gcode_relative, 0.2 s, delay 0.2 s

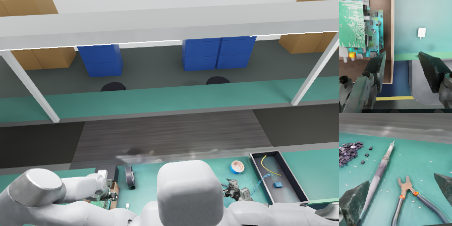R 292 -287 114, 77 28 -58, 34 -94 0, 87. L 223 378 166, 9 1 -100, -6 -100 -2, 44. Camera -124 46 1228, 68 -3 -73, -7 -100 -2

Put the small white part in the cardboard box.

T1 G91 G1 X0.0 Y0.0 Z0.0 A0.0 B0.0 C0.0 S88.2
T2 G91 G1 X2.7 Y-10.9 Z-42.1 A-0.3 B-0.3 C-0.1 S41.9
